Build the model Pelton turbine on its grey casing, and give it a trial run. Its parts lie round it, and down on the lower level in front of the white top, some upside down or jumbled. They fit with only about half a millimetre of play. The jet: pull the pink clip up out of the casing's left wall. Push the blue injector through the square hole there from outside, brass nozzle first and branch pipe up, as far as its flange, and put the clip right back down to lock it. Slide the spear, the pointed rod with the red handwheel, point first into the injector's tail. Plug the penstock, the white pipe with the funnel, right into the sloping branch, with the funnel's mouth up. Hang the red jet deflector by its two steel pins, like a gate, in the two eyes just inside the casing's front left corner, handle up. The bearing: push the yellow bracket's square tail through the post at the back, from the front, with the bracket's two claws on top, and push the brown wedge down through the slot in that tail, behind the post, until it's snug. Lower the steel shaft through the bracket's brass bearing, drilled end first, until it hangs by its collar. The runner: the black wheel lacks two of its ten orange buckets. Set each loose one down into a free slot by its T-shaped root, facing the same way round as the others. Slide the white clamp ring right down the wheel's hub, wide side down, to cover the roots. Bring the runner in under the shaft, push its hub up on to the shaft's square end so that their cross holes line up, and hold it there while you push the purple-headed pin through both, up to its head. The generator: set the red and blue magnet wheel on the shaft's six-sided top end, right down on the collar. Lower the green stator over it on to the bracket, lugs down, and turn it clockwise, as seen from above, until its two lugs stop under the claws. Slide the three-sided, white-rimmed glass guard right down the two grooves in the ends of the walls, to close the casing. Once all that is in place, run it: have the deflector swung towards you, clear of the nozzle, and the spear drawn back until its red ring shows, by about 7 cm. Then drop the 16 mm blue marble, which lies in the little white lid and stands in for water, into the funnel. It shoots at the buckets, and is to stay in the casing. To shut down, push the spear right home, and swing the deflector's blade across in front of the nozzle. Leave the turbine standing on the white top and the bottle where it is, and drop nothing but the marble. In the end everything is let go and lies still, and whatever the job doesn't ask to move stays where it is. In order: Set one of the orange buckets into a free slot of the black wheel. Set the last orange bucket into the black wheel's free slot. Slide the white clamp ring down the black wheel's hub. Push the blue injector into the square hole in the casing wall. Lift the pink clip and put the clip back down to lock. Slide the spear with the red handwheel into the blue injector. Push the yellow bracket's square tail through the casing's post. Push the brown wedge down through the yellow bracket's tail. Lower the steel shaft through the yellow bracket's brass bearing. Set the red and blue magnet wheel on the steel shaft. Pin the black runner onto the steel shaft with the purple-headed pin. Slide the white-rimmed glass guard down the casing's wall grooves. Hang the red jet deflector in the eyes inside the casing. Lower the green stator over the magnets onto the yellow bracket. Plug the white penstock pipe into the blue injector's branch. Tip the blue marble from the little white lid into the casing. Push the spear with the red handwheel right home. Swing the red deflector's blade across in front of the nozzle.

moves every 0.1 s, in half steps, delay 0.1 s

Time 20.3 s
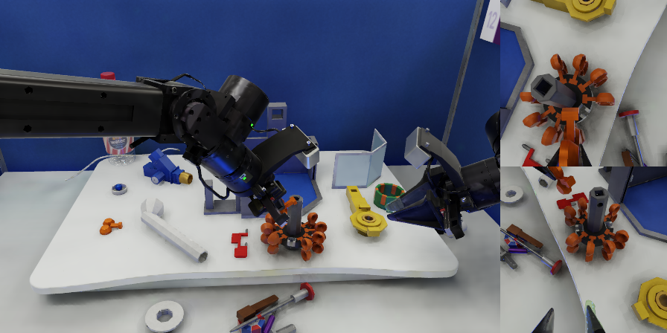C528 R552586369424557530538503592019 L512588379550578538543515411011

L492508496480460501490
L492510494480460501490
L490510493480460501490
L490508495484458499490
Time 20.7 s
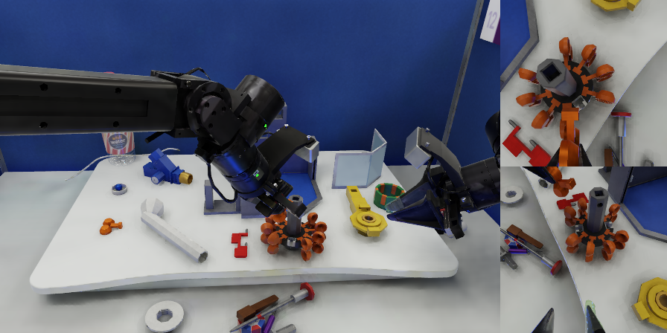C528 R552586369423557530538503592019 L511589379541583539564504423011

L490508495484458501490
L492510496486458501490
L492512496486456501490
L496516496486456503490
